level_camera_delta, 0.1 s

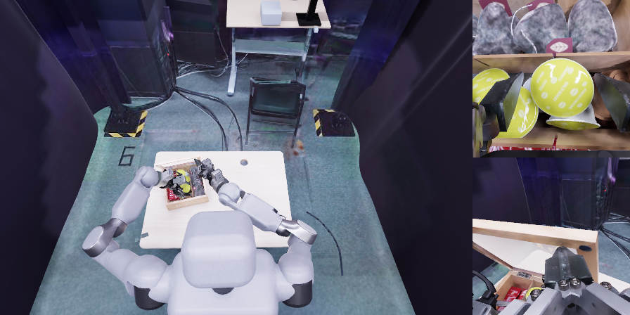R -201 1152 744, -60 24 76, 78 0 62, 2. L -256 1354 681, 52 83 21, 23 10 -97, 68. Camera 1415, 1 84 55, 100 -1 0

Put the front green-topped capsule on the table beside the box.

R500500500500500500499 L499503500499500500466
